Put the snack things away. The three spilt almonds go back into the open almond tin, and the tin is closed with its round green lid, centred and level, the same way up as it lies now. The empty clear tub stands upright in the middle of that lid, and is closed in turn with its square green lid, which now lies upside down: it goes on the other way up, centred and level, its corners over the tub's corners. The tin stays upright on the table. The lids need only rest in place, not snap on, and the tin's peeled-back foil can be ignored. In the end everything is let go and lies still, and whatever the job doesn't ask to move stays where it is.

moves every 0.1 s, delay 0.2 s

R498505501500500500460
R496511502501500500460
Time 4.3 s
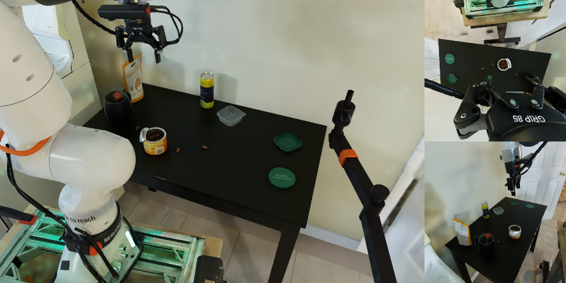C542 R448617467506598482405511528087e428524362

R489525504504499500460
R483538505507498500460
R473555504512496499470
R465566502515495499480
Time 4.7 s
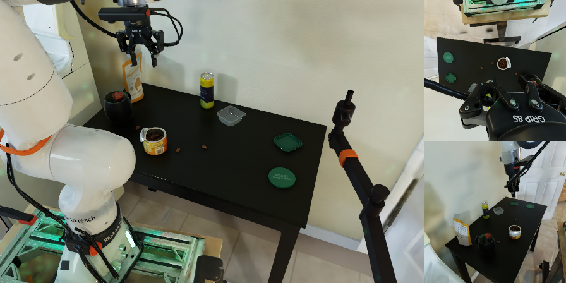C542 R447621469507599484404511527059e428524363

R460574501518495500489
R459576500520495500500
R464578505521495500500
R469578509521494500500
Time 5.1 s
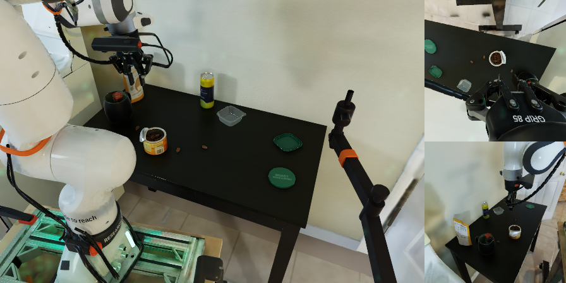C542 R437640473508600500403508521034e427525364

R477579517520494500500
R481581524520494501500
R486565527516496503500e525525586
R491555525513497504500e522527579
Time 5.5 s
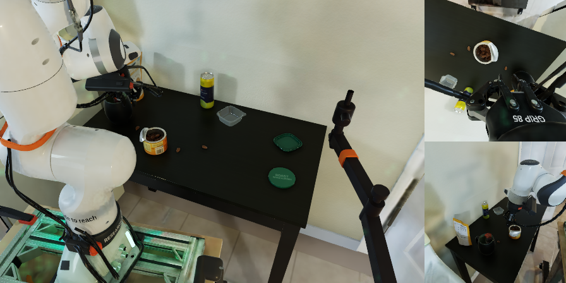C542 R428661477510597522401506515034e428526373

R496545521510497504500e516526567
R495541521509497504500e511527562
R496541519508497503500e508529560
R499538518507498503500e508528553
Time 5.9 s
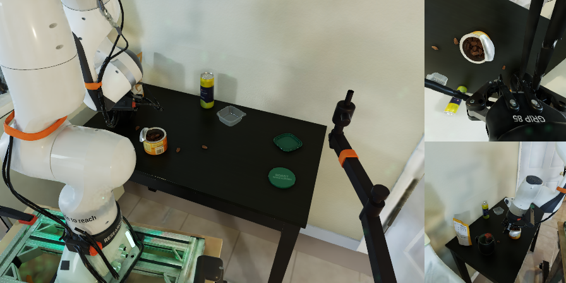C542 R426673481508594533401504512034e433530389

R502539521507498503500e513530552
R504541524507498503500e520532549
R503537523506499503500e521529542
R503531522504501503500
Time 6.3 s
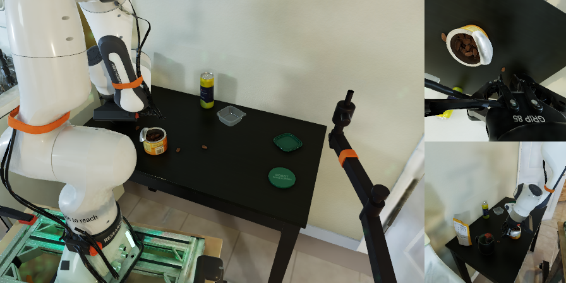C542 R425681484506592539400503509034e436535400

R501520517503501503500
R500510512
R500502508
R502499506
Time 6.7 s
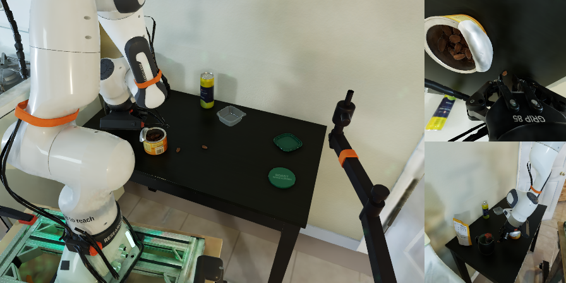C542 R426690488504591542400500508034e440542409

R502498504
R502498503
R502499501
hold
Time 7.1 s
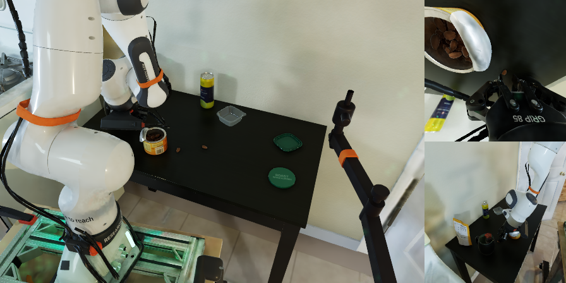C542 R426690489503590543400500508034e441543410

hold
hold
hold
hold
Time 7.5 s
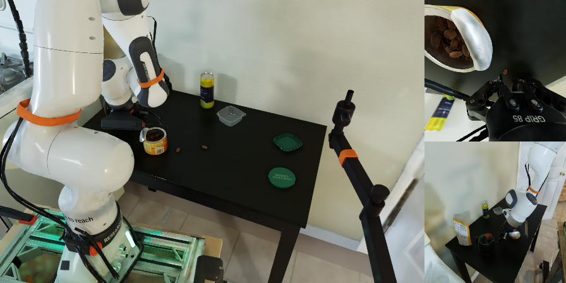C542 R426690490503590544400500509034e442543410

R500505502
R501509505
R501514507
R501517509
R500518509
R500516508
R499513507
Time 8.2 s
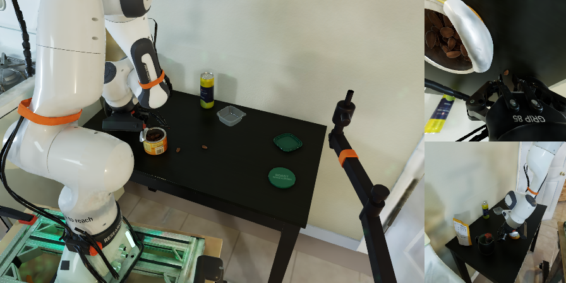C542 R427693491504590544400500509034e443545412

R499511505
R499508504
R499507503
R499505503
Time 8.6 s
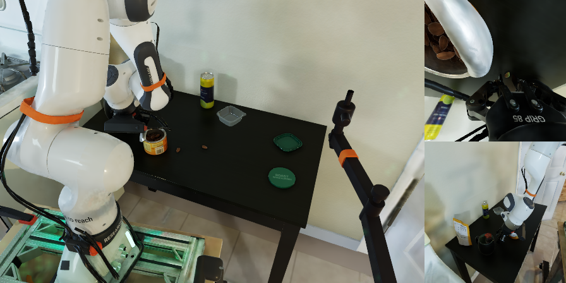C542 R427696492504590544400500509034e444547414

R499504502
R499503501
R500503501
R500502501
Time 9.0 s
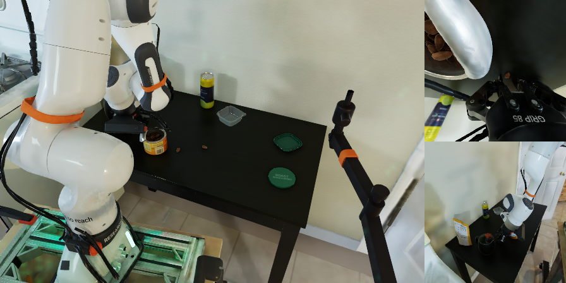C542 R427697493504590544400500509034e444548415

R500502501
hold
hold
hold
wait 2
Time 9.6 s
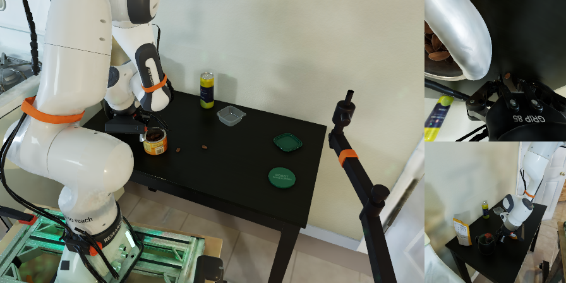C542 R427698493504590544400500509034e444549416

R500500499499500500466
R500500499499500500466
R500500499499500500470
R499500498499500500480
R499501498499500500488
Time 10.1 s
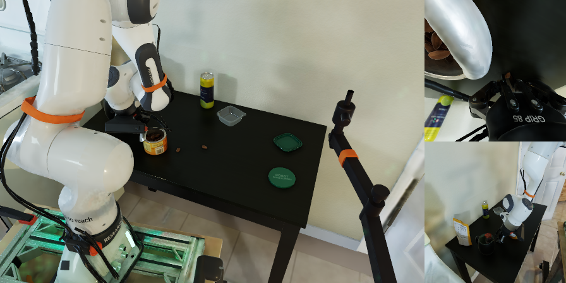C542 R427697494504590544400500509016e444549416

R499501498499500500488
R499501498499500500488
R499501498
R499501498
R499501498
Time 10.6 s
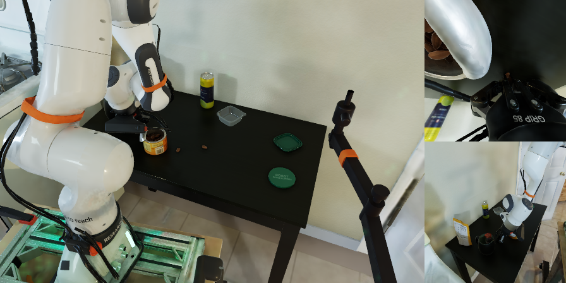C542 R427697494504590544400499509012e444549416

R499501498
R499495495
R499490493
R498479487499500499490
R499469483498501499490
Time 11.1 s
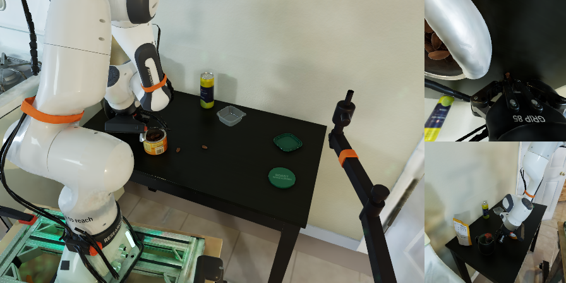C542 R427697494504590544400499510012e444548416

R501461474495505499490
R502459474495506499490
R501461472495507498490
R502465470495507498490
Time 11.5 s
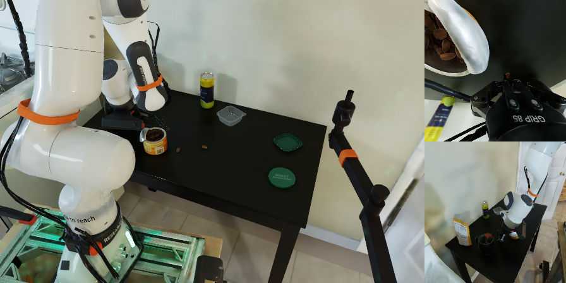C542 R426693491503592539401498513012e440545412

R504473471495505499490e495473459
R507474470494506499490e503474456
R514475466493507499490
R518478463491507498490
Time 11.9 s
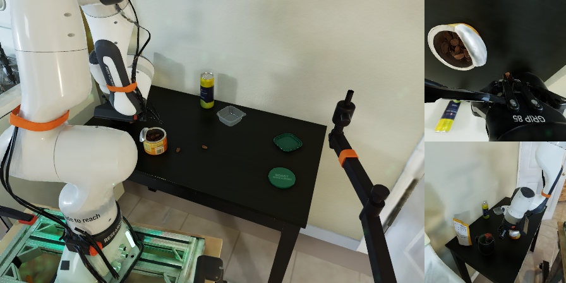C542 R424684487505594535402497521012e434538404

R525467447485512499490
R539464440481516501490
R552461434477520503490e480473421
R559475438476521505490e488480443
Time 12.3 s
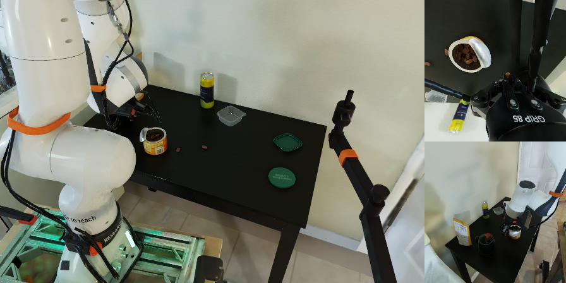C542 R428678483505596527405496531012e435532394

R561489444477521507490e498489466
R545509457482516507490
R529528472487510505490
R512535483491504503490
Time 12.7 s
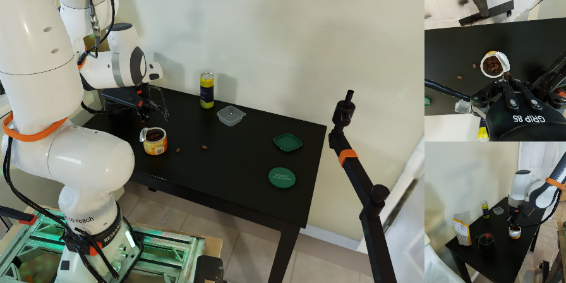C542 R443673471504600509413499550012e433528384

R502535489493501502490
R499527496496500502490
R499519499
R500511500
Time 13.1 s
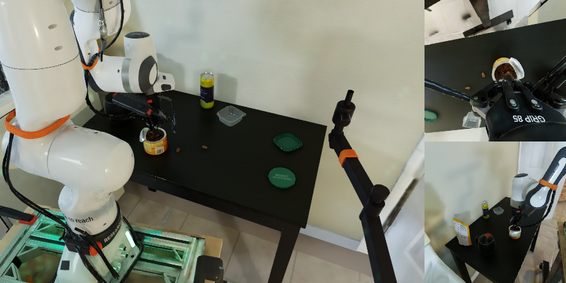C542 R448681465500600501417500556012e436530388

R501505499
R501502499
R501501498
R501501498
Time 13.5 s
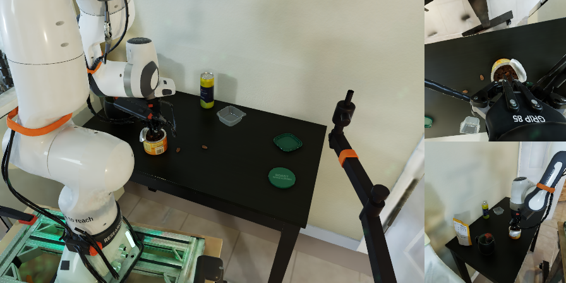C542 R447684466499600501417499556012e437531392

R501501497
R501501497
R501501498
R500500498
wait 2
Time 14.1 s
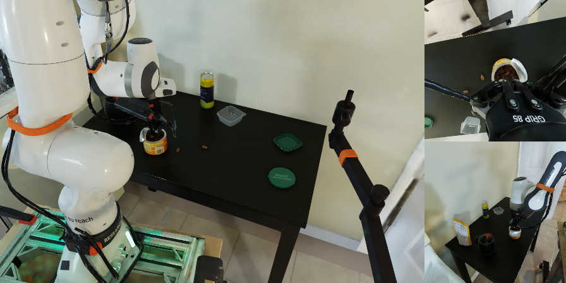C542 R448685465499600500417499556012e437531392

hold
hold
hold
hold
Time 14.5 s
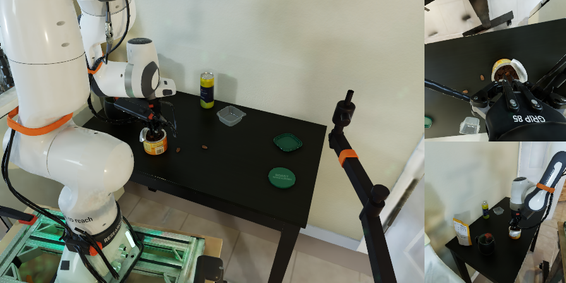C542 R448685465499600500417500555012e438531392

hold
hold
hold
R500500500500500499514
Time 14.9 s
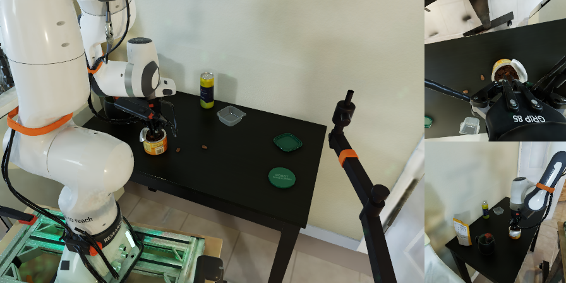C542 R448685465499600499417500555012e438531392

R500500500500500499512
R500500500500501500512
hold
hold
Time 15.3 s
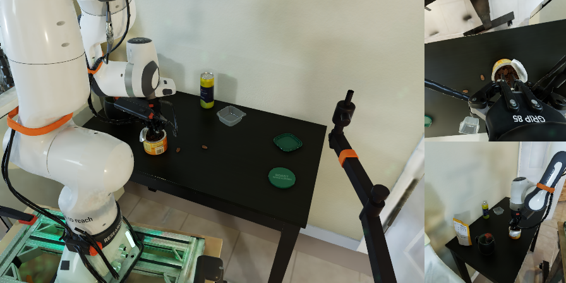C542 R448685465500600499416500554022e438531392

hold
hold
hold
hold
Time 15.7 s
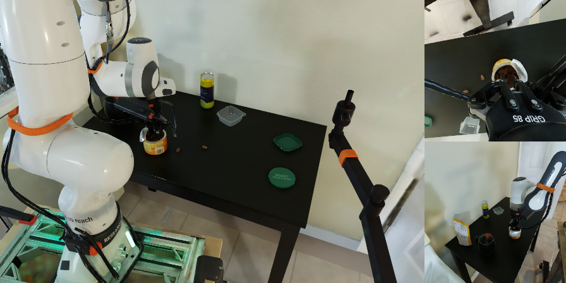C542 R448685465500600499417500555024e438531392

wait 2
R499494500
R499488500
R505477499499499501500
R511468499497499502500
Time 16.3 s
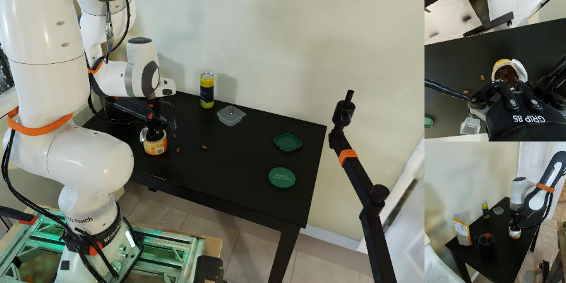C542 R448685465500600499417500556024e438531391

R525467498490499507510
R538470498483500512510
R549487499475501518507
R556505502471501522500
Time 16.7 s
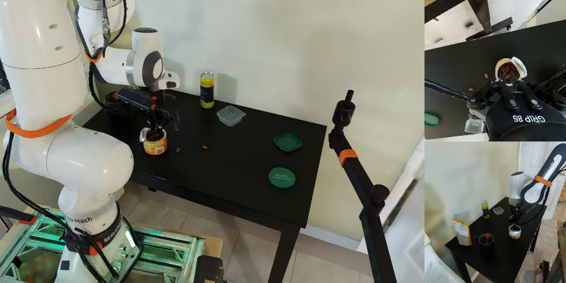C542 R451677464496600492419501558031e438530388

R548530505471501524500
R537550509472501524500
R521558511478501519500
R510557512484500515500
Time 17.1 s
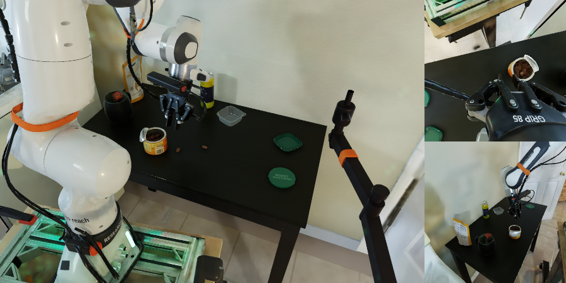C542 R466673460476591466421502561034e446536396

R503545512491499510500
R501531510495498506500
R501516508498498504500
R501507506500498503500
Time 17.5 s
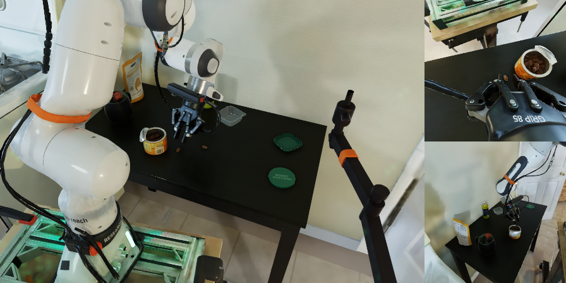C542 R470688461464580452422502563034e458551412

R501504505
R500504503
R500505502
R499506501
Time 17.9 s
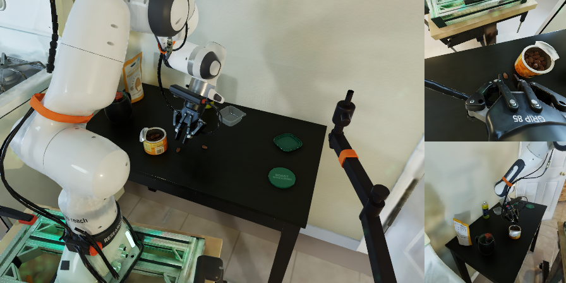C542 R471689463463579451422502562034e459554415

R499506501
R500505501
R500503501
hold
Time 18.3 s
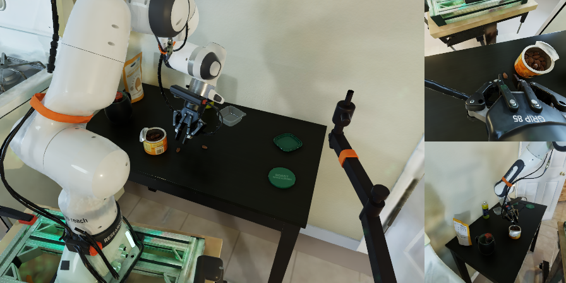C542 R470690463462578451421500561034e460555415

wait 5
R498499496502500498500
R496498494504500496500
R495501492508500493500
R493503490512500490500
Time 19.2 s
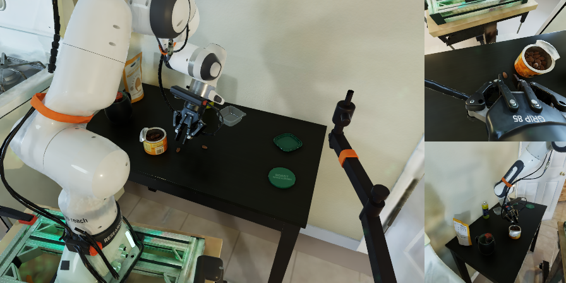C542 R471691463462578451421500561034e460555416

R493503488513500490500
R493503487512500490500
R494503487509500492500
R495504488506501494500
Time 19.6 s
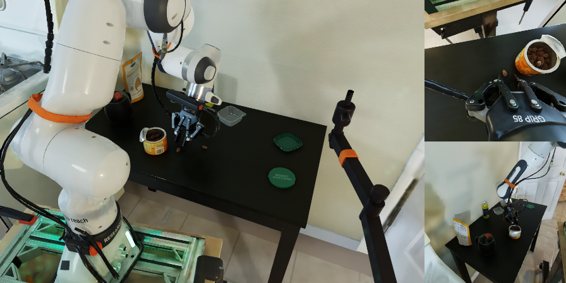C542 R470694464468585459421499561034e457551413

R496504489504501495500
R497505490502501496500
R497503491501501497500
R497502493
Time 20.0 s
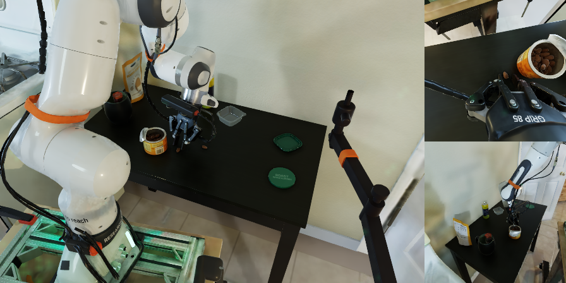C542 R469696462471589464421499561034e456548411

R497501494
R497501495
R498501495
R498500496
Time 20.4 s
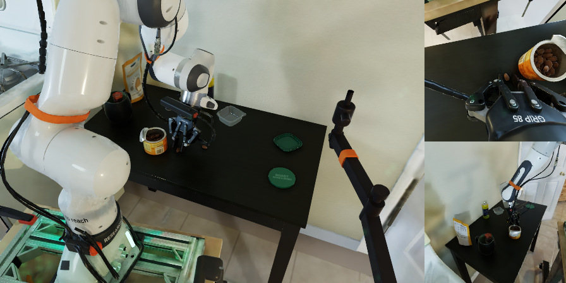C542 R468697461471589464421499561034e456548411

R498500496
R498500497
R498500496
R498499496
R499498497
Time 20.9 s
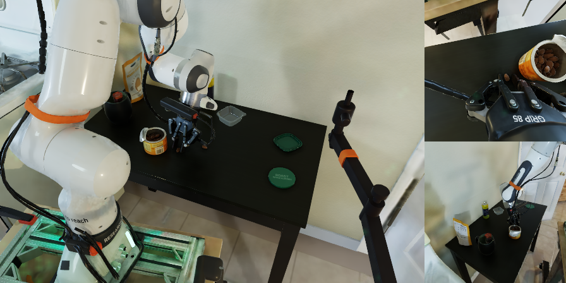C542 R468698460472589465421499561034e456548411

R499498497
R501498498
R502498499
R502499500
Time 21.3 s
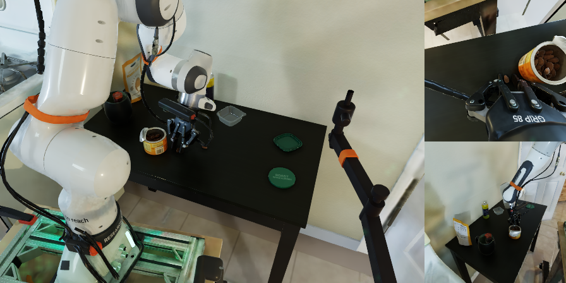C542 R467698460473590465421500562034e455547410

R502500500
hold
hold
hold
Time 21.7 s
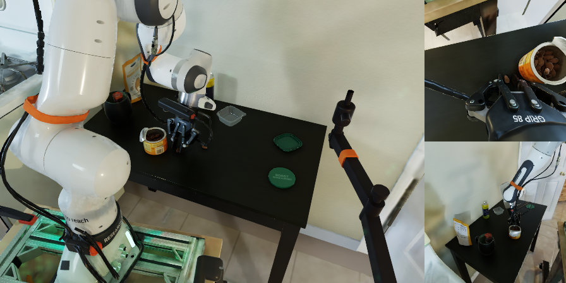C542 R468697460473590465421500562034e455547410

hold
R500500501500500500466
R500500501500500500466
R500500501500500500470
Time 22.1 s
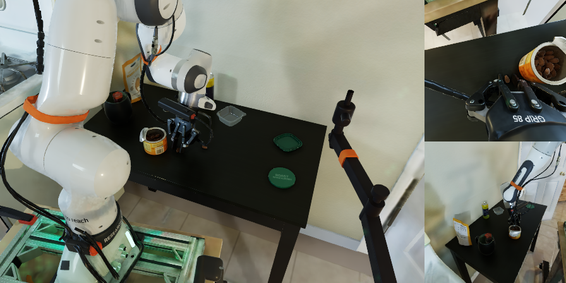C542 R468697459473590465421501561033e455547410

R500500501500500500479
R500500501500500500488
R500500501500500500488
R500500501500500500488
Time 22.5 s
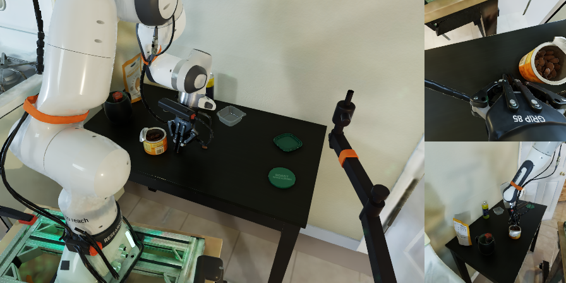C542 R468697459473590465421501561012e455547410

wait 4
R502494503
R503488506
R502475506501498500490
R500463504501496499490
R493453501506484497490
R487448500510474495490
